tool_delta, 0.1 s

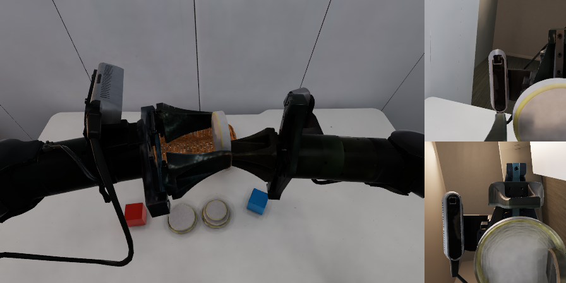R 20 245 186, -100 2 7, 1 99 -16, 3. L -2 219 188, 97 1 24, 24 -15 -96, 68. Camera 688, 0 77 64, 100 0 0

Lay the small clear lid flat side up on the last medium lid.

R500500500500500500497 L500500500500500500481
